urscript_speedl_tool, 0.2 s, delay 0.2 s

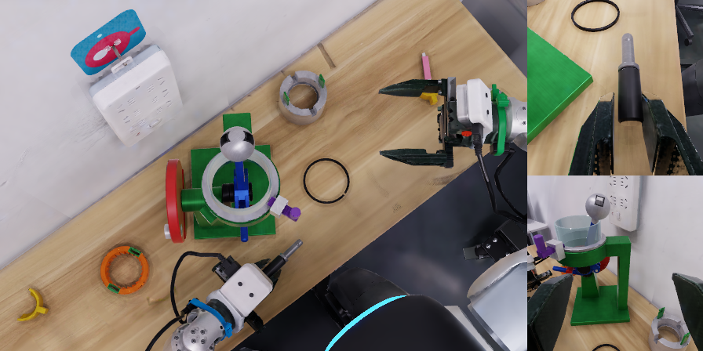R 154 803 237, -100 4 2, 2 1 100, 70. L 9 999 74, 62 51 59, 68 2 -73, 16. Camera 1050, 0 98 21, 100 0 0

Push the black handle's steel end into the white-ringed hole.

speedl(in_tool([0.000, 0.000, 0.000, 0.00, 0.00, 0.00]), a=5) # right
rq_move(30) # right
speedl(in_tool([0.006, -0.075, -0.133, 0.13, 0.01, 0.28]), a=5) # left
rq_move(254) # left
